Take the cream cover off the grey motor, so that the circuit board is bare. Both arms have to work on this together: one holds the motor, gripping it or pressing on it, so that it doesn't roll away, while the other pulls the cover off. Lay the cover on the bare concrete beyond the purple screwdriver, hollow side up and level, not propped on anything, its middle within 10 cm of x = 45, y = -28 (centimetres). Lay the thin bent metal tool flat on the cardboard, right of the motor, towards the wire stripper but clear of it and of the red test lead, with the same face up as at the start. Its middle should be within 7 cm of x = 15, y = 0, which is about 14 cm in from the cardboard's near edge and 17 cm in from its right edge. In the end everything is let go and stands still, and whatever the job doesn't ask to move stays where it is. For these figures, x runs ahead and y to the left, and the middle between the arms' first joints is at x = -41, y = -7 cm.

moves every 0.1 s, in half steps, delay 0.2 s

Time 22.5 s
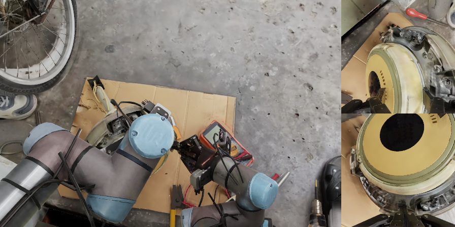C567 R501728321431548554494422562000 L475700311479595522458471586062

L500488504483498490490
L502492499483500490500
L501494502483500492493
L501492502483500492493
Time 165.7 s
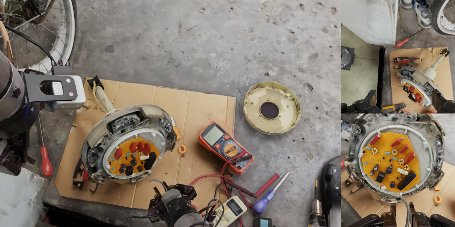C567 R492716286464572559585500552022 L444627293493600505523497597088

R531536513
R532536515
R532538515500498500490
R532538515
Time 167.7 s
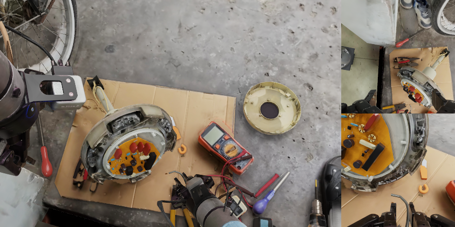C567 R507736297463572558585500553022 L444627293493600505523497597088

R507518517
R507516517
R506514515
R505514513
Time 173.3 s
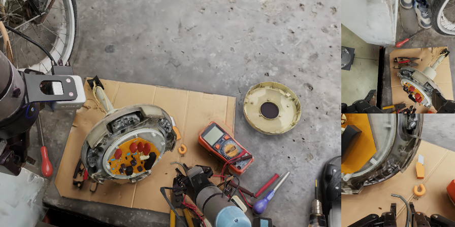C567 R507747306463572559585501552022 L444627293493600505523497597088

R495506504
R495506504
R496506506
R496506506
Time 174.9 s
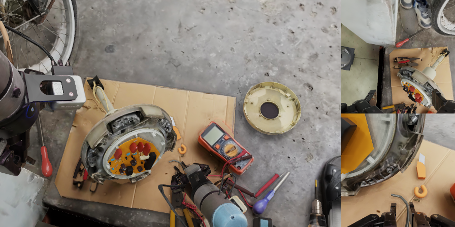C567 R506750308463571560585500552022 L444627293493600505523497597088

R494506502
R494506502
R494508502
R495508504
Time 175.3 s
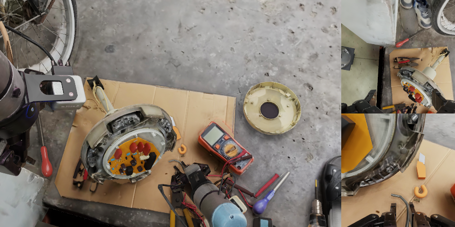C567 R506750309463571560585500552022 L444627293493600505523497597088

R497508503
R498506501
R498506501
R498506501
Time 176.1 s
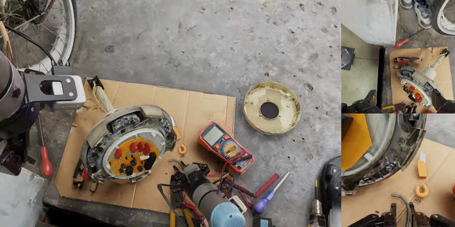C567 R506752309463571560585500552022 L444627293493600505523497597088

R499506498
R499508498
R499508498
R499508498
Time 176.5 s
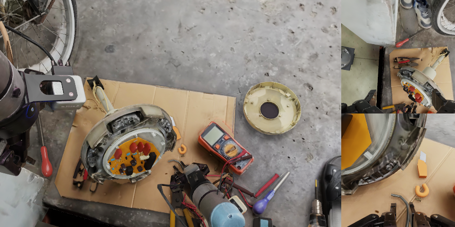C567 R505752309463571560585500552022 L444627293493600505523497597088

R499508498
R499508498
R499508498
R497508499
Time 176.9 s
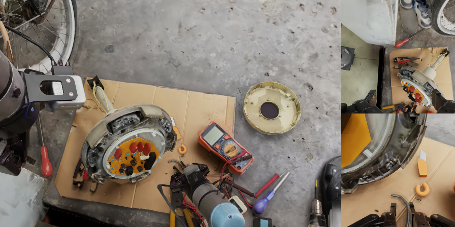C567 R505753309463571560585500552022 L444627293493600505523497597088

R499508498
R500500500
hold
hold
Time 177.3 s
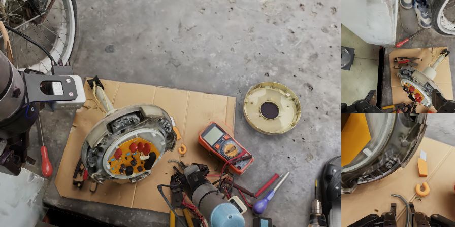C567 R505754309463571560585500552022 L444627293493600505523497597088

R502496499
R503494497
R501494497
R501494497
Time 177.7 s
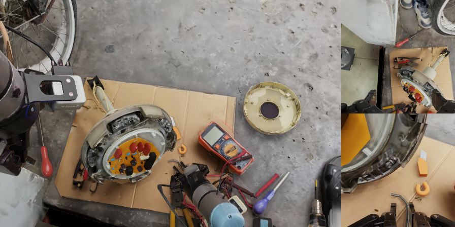C567 R505754309463571560585500552022 L444627293493600505523497597088

R501496497
hold
hold
R502498499500500500518
R502498499500500500518
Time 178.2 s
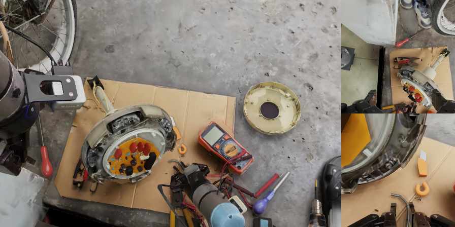C567 R506753309463571560585500552022 L444627293493600505523497597088

R500500500500500500518
R500500500500500500518
R500500500500500500512
hold
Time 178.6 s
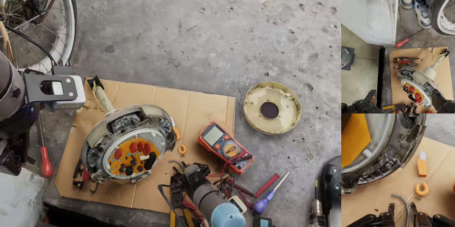C567 R506753309463571560585500552034 L444627293493600505523497597088

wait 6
R504486494
R507472486
R512456477
R518444471
R527426456
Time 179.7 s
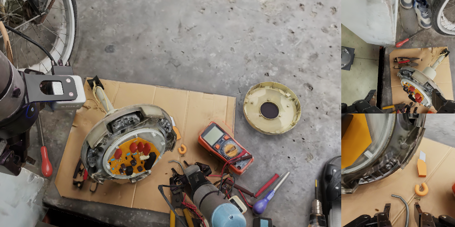C567 R506752308463571560585500552040 L444627293493600505523497597088

R535412444
R541400433
R546394424
R548390419
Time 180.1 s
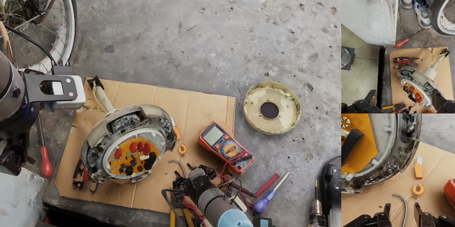C567 R509743304463571560585500552040 L444627293493600505523497597088

R550388418
R538416436
R525442457
R515468474
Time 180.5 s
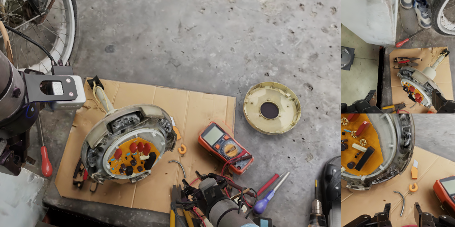C567 R514732296463571560585500552040 L444627293493600505523497597088

R508486488
R504494494
hold
hold
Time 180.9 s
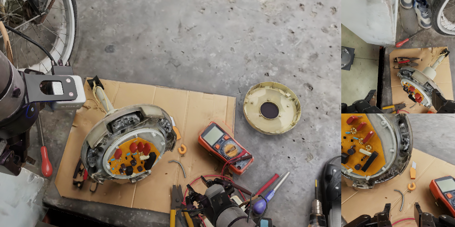C567 R517725291463571560585500552040 L444627293493600505523497597088

hold
hold
hold
hold
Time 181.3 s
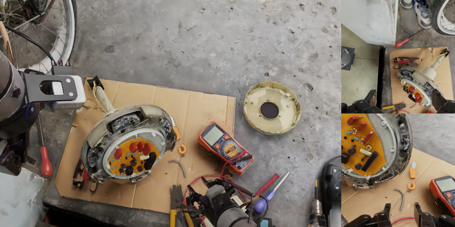C567 R517724290463571560585500552040 L444627293493600505523497597088

hold
hold
hold
hold
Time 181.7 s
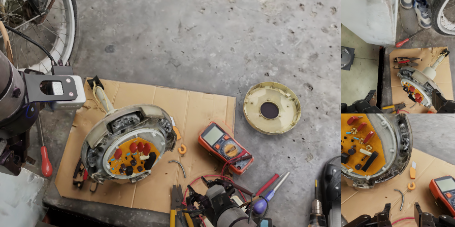C567 R517724290463571560585500552040 L444627293493600505523497597088

hold
hold
hold
hold
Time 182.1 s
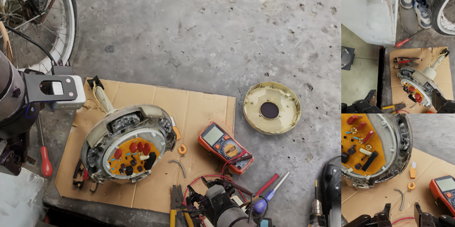C567 R517725290463571560585500552040 L444627293493600505523497597088

hold
hold
hold
hold
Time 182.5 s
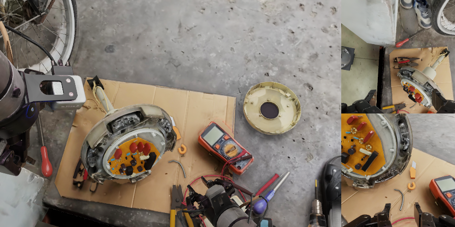C567 R517725290463571560585500552040 L444627293493600505523497597088

done
